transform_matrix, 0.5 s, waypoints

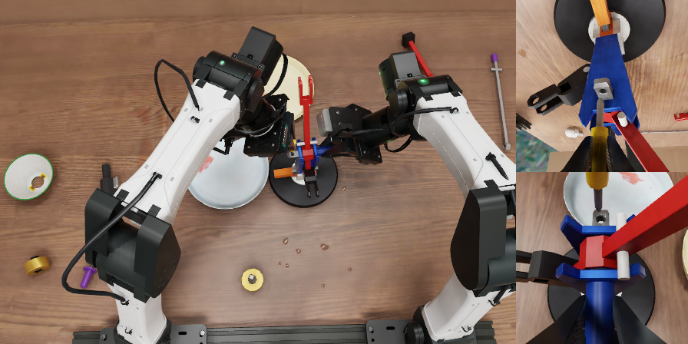R 341 -87 141, -5 69 -72, 100 9 1, 17. L 335 -12 189, -8 -49 -87, 98 -17 0, 10. Camera 36 40 917, 32 1 -95, -2 -100 -1
right matrix: -0.073 0.996 -0.052 0.341 0.714 0.088 0.694 -0.087 0.696 0.013 -0.718 0.141; gripper: 0.017
left matrix: 0.151 0.985 -0.085 0.335 0.855 -0.173 -0.489 -0.012 -0.496 0.001 -0.868 0.189; gripper: 0.010

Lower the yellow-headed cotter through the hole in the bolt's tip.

right matrix: -0.072 0.996 -0.051 0.341 0.720 0.087 0.689 -0.087 0.691 0.012 -0.723 0.140; gripper: 0.000
left matrix: 0.152 0.985 -0.080 0.336 0.870 -0.171 -0.462 -0.009 -0.469 0.000 -0.883 0.187; gripper: 0.000
